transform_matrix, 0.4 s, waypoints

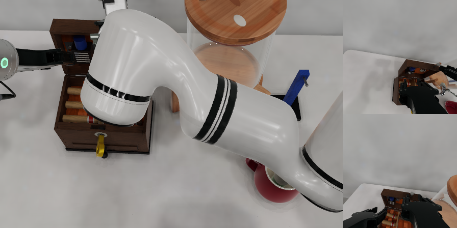R 522 63 271, 72 7 -69, 8 -100 -1, 35. L 486 188 219, 50 -28 -82, -4 -95 29, 40. Camera 111 6 768, 44 -2 -90, -4 -100 0
right matrix: 0.686 0.078 0.724 0.522 0.044 -0.997 0.066 0.063 0.727 -0.013 -0.687 0.271; gripper: 0.035
left matrix: 0.862 -0.044 0.505 0.486 0.113 -0.955 -0.275 0.188 0.494 0.294 -0.818 0.219; gripper: 0.040

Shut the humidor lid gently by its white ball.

right matrix: 0.683 0.086 0.726 0.523 0.057 -0.996 0.065 0.064 0.729 -0.003 -0.685 0.273
left matrix: 0.934 0.055 0.353 0.472 0.230 -0.849 -0.475 0.213 0.273 0.525 -0.806 0.234
